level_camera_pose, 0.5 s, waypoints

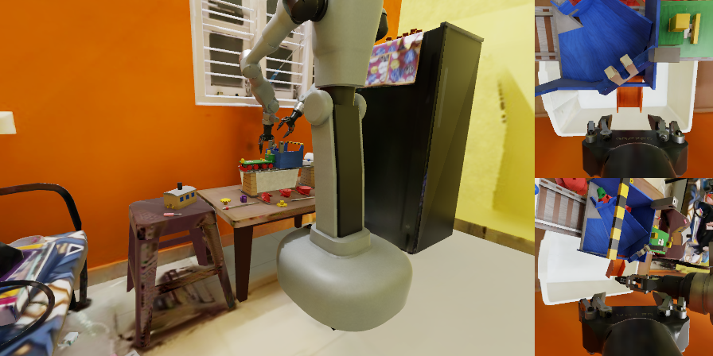R 90 117 1643, -59 72 -36, -51 -68 -53, 79. L -10 237 1590, -9 99 10, -86 -3 -51, 62. Camera 450, 0 25 97, 100 -1 0
R522529661441572464449432447079 L497559648491599510414497449062

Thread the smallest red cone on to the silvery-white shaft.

L472539611495599514412502453063
